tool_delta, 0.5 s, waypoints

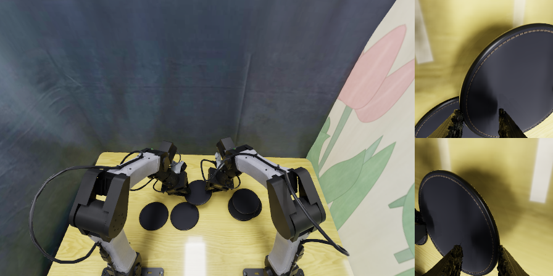R 20 742 411, -47 88 -2, 88 47 0, 30. L -78 757 402, 47 88 -3, 88 -47 0, 30. Camera 816, 1 74 68, 100 -1 0

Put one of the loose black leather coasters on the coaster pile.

R480604426513520517499 L501652559490490523499
